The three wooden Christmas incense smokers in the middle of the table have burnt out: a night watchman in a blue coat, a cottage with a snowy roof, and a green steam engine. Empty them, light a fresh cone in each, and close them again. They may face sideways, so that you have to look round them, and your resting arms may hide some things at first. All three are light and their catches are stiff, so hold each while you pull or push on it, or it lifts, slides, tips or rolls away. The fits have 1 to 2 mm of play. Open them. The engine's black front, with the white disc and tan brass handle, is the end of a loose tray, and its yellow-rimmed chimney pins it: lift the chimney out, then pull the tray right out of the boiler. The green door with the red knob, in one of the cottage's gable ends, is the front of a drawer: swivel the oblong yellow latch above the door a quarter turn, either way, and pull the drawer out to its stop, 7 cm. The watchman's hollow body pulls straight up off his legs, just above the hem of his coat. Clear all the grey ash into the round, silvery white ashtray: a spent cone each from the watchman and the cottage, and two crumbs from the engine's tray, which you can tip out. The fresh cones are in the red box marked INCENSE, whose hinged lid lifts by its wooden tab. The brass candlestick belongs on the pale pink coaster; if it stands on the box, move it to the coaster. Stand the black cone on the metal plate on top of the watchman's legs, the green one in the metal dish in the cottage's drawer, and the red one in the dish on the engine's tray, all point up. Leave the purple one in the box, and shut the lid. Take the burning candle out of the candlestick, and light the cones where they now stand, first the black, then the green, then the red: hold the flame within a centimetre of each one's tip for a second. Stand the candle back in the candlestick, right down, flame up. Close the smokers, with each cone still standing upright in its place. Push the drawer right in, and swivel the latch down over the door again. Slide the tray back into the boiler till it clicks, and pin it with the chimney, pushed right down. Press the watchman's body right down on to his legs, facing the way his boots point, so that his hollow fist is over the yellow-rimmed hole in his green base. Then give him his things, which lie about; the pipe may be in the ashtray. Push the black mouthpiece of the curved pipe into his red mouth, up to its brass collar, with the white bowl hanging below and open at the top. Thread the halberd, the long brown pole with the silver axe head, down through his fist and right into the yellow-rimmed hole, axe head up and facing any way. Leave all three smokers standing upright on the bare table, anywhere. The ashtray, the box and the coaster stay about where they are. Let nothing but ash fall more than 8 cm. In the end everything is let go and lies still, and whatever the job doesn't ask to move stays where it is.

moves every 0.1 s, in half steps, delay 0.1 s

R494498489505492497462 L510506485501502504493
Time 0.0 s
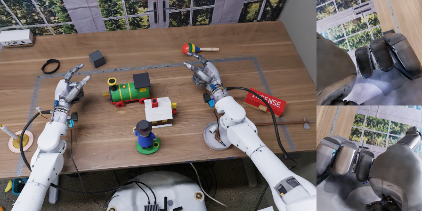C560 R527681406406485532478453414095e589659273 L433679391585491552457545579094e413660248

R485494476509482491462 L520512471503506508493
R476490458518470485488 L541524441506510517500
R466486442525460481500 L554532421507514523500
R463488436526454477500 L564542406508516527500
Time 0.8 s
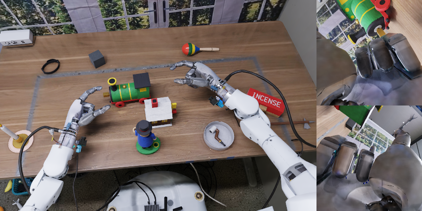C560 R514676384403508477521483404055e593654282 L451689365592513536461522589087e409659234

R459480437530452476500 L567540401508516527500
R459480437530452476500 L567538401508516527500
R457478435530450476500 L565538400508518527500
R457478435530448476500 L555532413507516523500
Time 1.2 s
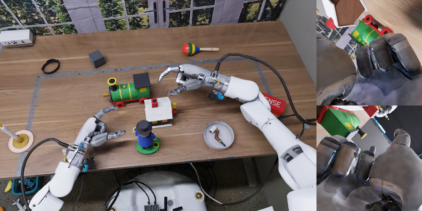C560 R506673369420531449553495415055e591649292 L465696346591531527469508595087e406657225

R455476435530448476500 L547526426505512519500
R453476434532450476500 L534518448504508513500
R453474432531450478500 L524512463503506508500
R458478439527454482500 L511506483
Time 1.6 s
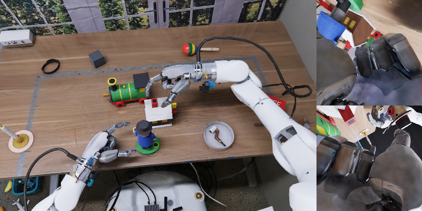C560 R497670355450556434580499439055e587643302 L474701333588542521476501597087e405655220

R463480448523460483500 L505502495
R475486464516472486500e497460536
R481488475511482492500e506460531
R494498487507490495500
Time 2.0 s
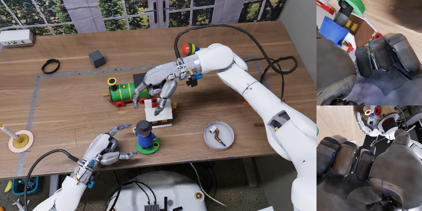C560 R491666345473569433592497460055e584638309 L475702331588543521477500597087e405655219

R495500491
hold
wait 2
R494512487500494500500 L518506505500496500500
R489524476500490500500 L533514509500492500500
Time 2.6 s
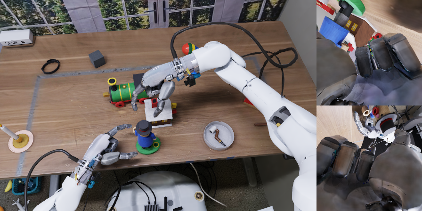C560 R490666344476571434593497463055e584635311 L475702332588543521477500597087e405655219

R489534468500492500500 L547516509500494498500
R491536466500494500500e504498501 L549518509500496498500
R493534467e510496499 L541518512
R496530473 L532516513
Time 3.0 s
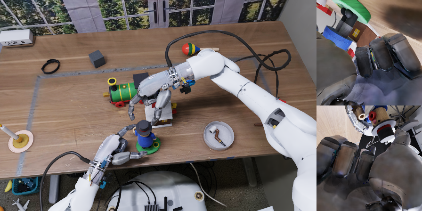C560 R488672338479571433595498468055e583636311 L484705333587543524473500596087e411659219

R496516485 L515508508
R499506492 L503502505
hold
hold
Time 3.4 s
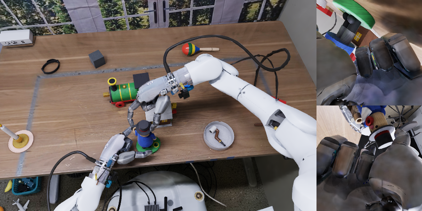C560 R487675335480571433595497469055e583637310 L487707334587542525473500596087e413661220

hold
L498502502500500500460
L498504502500500500460
L500506502500500500460
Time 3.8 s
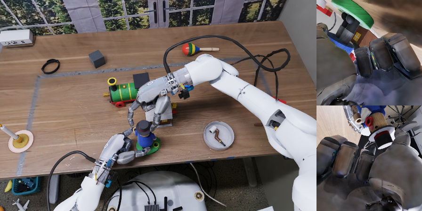C560 R487675335480571433595497469055e584637310 L486707335587543525473500596053e413661221

L502504500500500500460
L502498500500500500473
L500500500500500500490
L500500500500500500490
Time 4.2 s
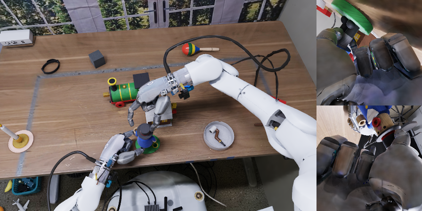C560 R487675335480571433595497469055e584637310 L487708335587543525473500596012e413661221

L500502500500500500490
L500506500
L500508500
L500508500
L500510498
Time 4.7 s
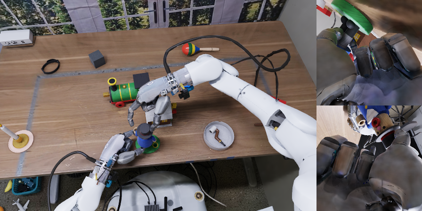C560 R487675335480571432595497469055e584637310 L487708335587542525473500596012e414661221

L500510498
L498510498
L498510498
L498510498
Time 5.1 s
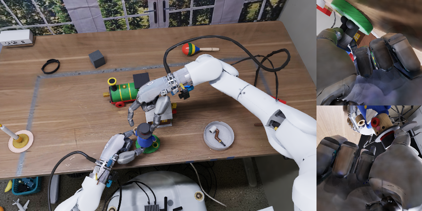C560 R487675335480571433595497469055e584637310 L487708335587542525473499596012e414662222

L500512498
L501512496
L499510496e495496493
L499510496
L499510496
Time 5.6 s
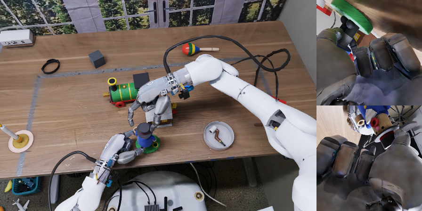C560 R487675335480571432595497469055e584636310 L487708335587542525472499596012e414662222

R504490511 L499504496498500502540
R507480521 L498500498498500502540
R511466538500502500500 L501498496498502500540
R514458544 L502492498500502498540
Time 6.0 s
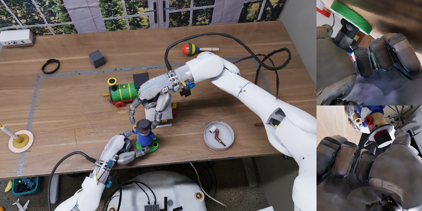C560 R489673338480571432595497469055e583635311 L486709335587543525472500596049e413661221

R511464538e502464525 L486486496502500500530
R506474527502502500500e505466521 L471480494500500500512
R506490513 L455474491500510500500
R501496504 L447470490500520500500
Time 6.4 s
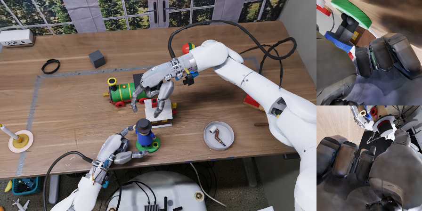C560 R491667344479571433594497467055e583630315 L483707334588542523474501597084e411659221

L455474503502526502500
L470480514502532502500
Re505484507 L484484516502526502500
Re507482509 L487488516502518502500
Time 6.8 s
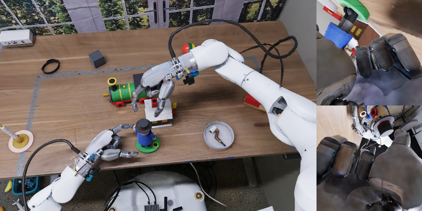C560 R491666344479571433594497467055e583629316 L476703333590543506493502600085e404656229

L497492508500510500500
L497496504
hold
hold
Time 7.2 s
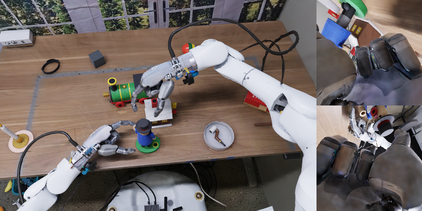C560 R491666344479571433594497467055e584628316 L475702335590543500499502600085e403656235

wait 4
R496514489500508500500 L515506506502510500500
R491526478500516500500 L530514513502522500500
R491536464498512500500 L540516518502520498500
R488534460498506500500 L541516520502512498500
R487530466 L539516508
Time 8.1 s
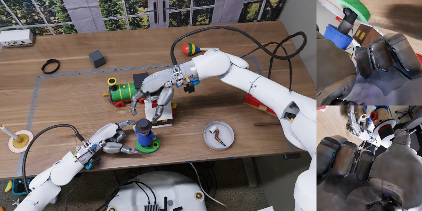C560 R489672340473571435591497459055e591630311 L482705336590543489512500599085e408658244

R490524472 L534512503
R494514485 L518506501
R499506494 L506504501
hold
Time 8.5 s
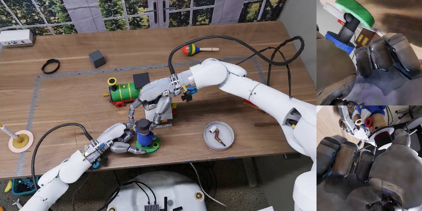C560 R487675337473571435591496459055e592631309 L486707336590543488513500599085e411660247

hold
hold
hold
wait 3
L502498500500502500460
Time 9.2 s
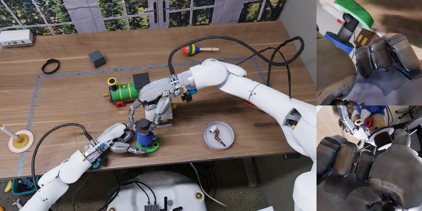C560 R487675336473571435591496459055e592632309 L486707336590543489512500599085e411660247

L504502501500502500460
L502506500500502500460
L500506500500500500460
L500506500500500502460
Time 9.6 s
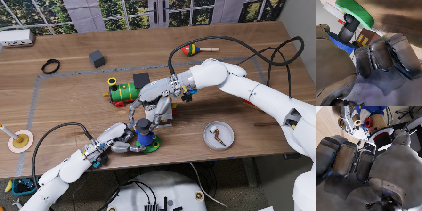C560 R487675336473571435591496459055e592632309 L486707336590542488513500599054e412660248

L500506500498500502460
L500508500
L498508498
L498508498
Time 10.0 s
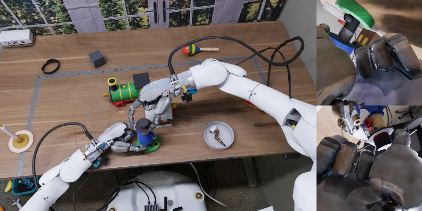C560 R487675336473571435591496459055e592632309 L486707336590542488513500599054e412660248

L498510498
L498510498
L498510498
L498512498
L498512498
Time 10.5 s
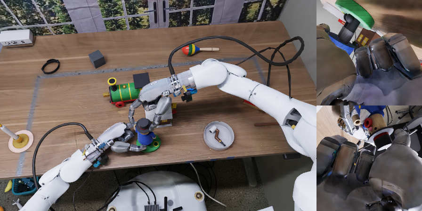C560 R487675336473571435591496459055e592632309 L486707336590542488513500599054e412660249

L498512498
L500510498
R503498505502502502500 L498510498
R507494507501506506500 L498510500
